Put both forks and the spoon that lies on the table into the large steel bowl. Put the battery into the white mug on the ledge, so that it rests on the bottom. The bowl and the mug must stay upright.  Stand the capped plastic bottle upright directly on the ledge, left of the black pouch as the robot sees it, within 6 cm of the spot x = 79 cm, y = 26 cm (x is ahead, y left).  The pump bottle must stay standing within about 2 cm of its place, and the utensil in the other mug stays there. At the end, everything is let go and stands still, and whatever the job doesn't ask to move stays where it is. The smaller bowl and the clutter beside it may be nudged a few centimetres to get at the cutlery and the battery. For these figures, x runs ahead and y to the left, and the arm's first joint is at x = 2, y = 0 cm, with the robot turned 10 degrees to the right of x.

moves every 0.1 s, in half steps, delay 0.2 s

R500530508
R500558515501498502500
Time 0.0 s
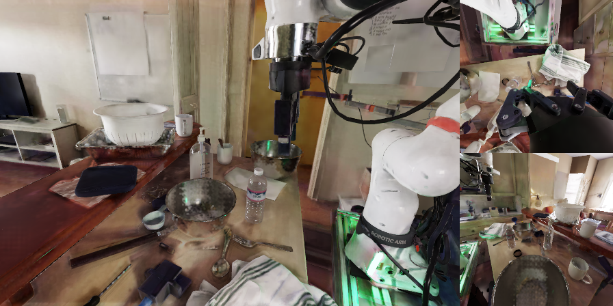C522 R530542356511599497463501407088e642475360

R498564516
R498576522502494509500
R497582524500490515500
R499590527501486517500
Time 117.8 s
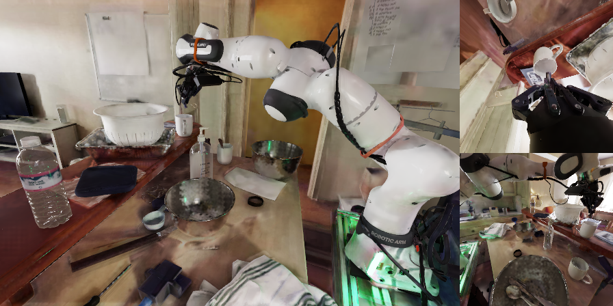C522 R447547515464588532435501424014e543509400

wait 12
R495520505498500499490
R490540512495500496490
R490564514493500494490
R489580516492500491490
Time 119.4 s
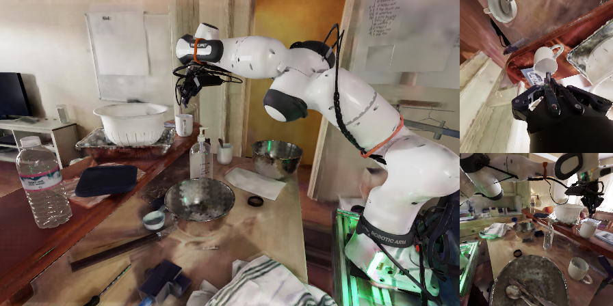C522 R447549514464588530435500424014e542511401

R493568519496502493490
R500564523501502490490
R503558520501500490490
R504548516501500490490
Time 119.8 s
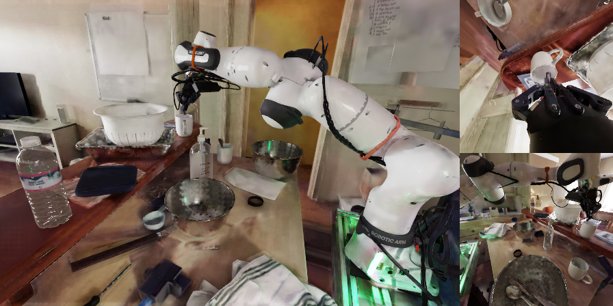C522 R445558514466590526435497424014e541517403

R505540518502500492490
R509534521504500495490
R509530521
R508524517
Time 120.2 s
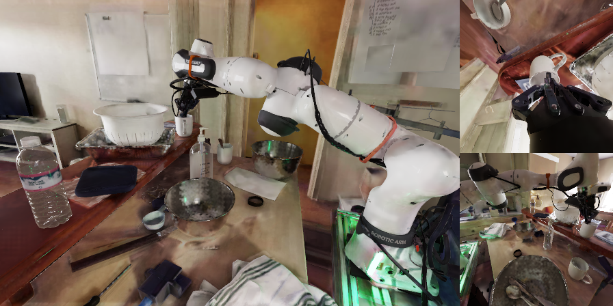C522 R445564514468591525435498424014e539520404

R506520514
R503518511
R503516511e491522495
R504514514e491522495
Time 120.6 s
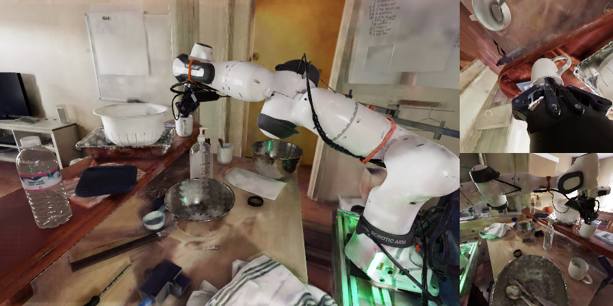C522 R445567515469592524434498425014e539523405

R507516512505498497490
R506514508505498495490
R505508504505498495490
R505502504505498497490
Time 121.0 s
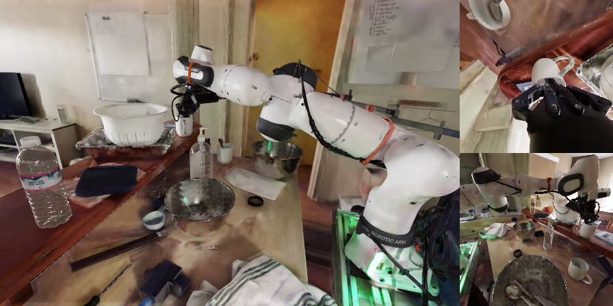C522 R445569516468592525434498425014e538524405

R505500504
R505500504
R507500506
R505502504
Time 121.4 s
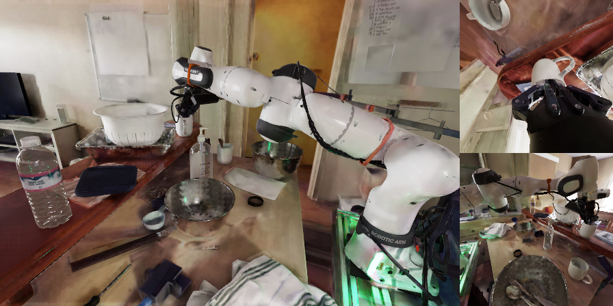C522 R445569516469591526434499425014e538525404

R506502502
R504502501
hold
hold
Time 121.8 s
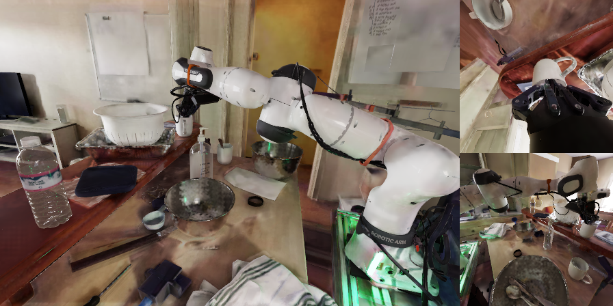C522 R446569516469592526435500424014e538525404

hold
hold
hold
R498498501500500500514
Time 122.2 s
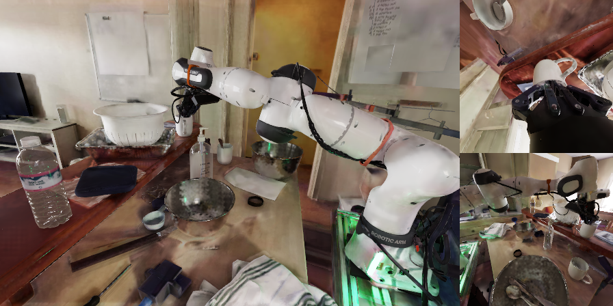C522 R446570516470592526435500424014e537525404

R498498501500500500512
R498498501500500500512
R498498501500500500505
hold
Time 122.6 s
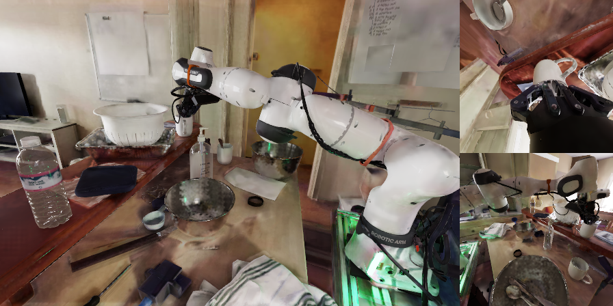C522 R446570516470592526435500424026e537525404

hold
R498466501502500501500
R498434501503500503500
R500394500505500505518
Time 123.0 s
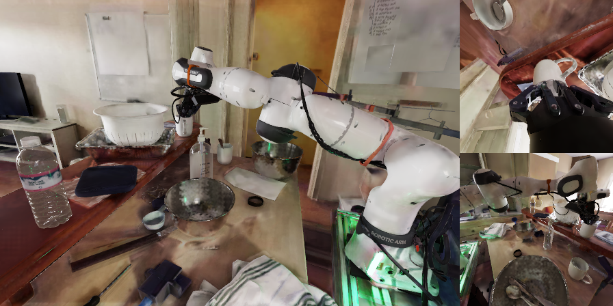C522 R446568517469591527435501424026e538524404

R504368495502500507518
R507362490502500509540
R512368487502502509540
R513414489500502506540e510470493
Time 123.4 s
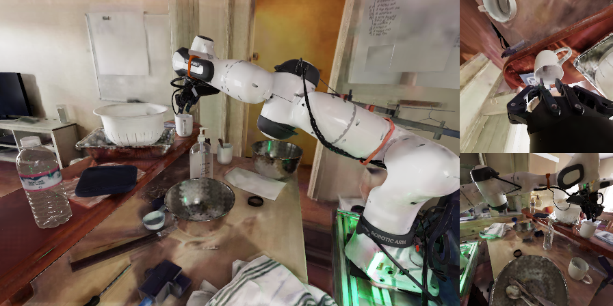C522 R445553517465588531436502423046e539521403

R512456487498502501533
R506492487494502498524
R503508488494502498516
R505510491494502498507
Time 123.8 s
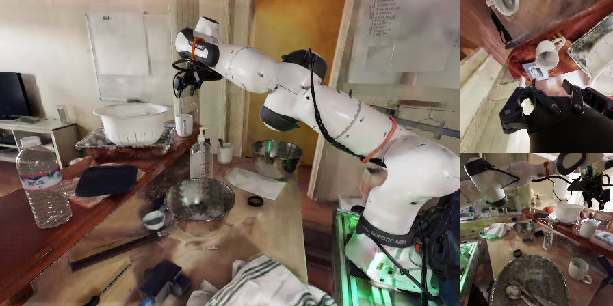C522 R446540517462587533436502423081e541516403

R505508491
R504508493
R503504497
hold
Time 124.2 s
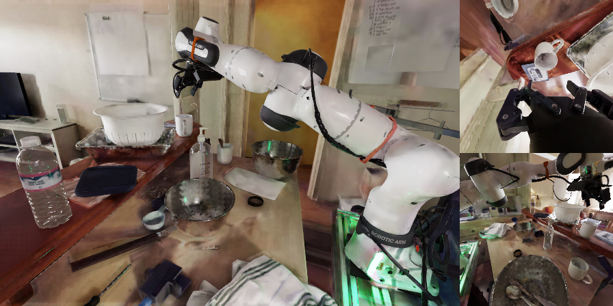C522 R446542516463587531436500423088e541516403

hold
hold
hold
hold
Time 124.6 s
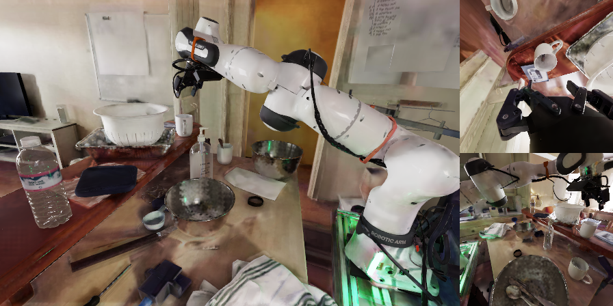C522 R447542516463588531435500424088e541516403

hold
hold
hold
hold
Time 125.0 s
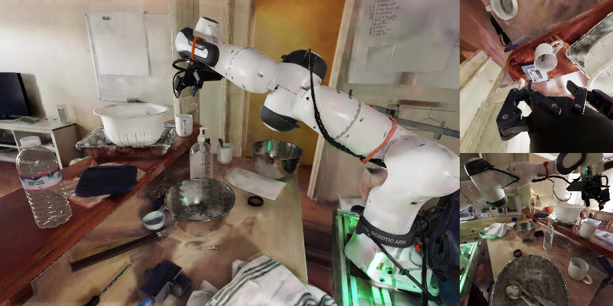C522 R447542516463588531435500424088e541516403

hold
hold
hold
hold
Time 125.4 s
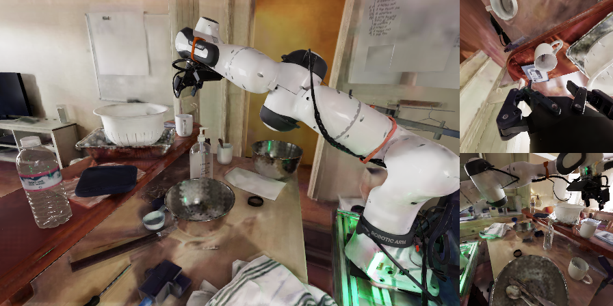C522 R447542516463588531435500424088e541516403

hold
hold
hold
hold
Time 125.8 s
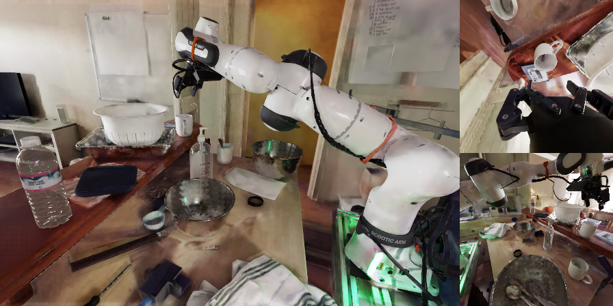C522 R447542516463588531435500424088e541516403

done
